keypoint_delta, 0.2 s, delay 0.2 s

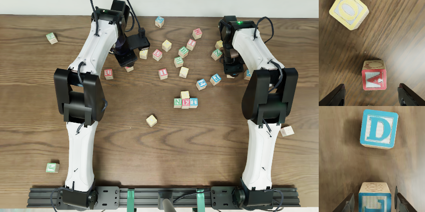R 315 750 409, 36 93 -3, -6 -1 -100, 39. L -109 721 440, 12 99 10, 44 4 -90, 53. Camera 787, 2 95 32, 100 -2 0

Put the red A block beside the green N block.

R500500500501501516499501484 L499535503500498484495503492
